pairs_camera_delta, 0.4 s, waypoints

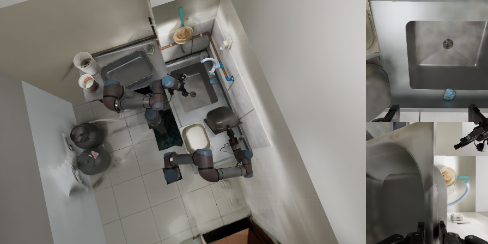R 402 40 1587, -34 -94 11, 4 -13 -99, 21. L 28 -277 1471, 45 0 89, -34 -93 17, 88. Camera 1784, 0 -18 -98

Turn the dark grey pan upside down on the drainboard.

R: position x=+10 y=+33 z=+14 rotation rx=-1.2 ry=+0.7 rz=+0.2 grip=-21
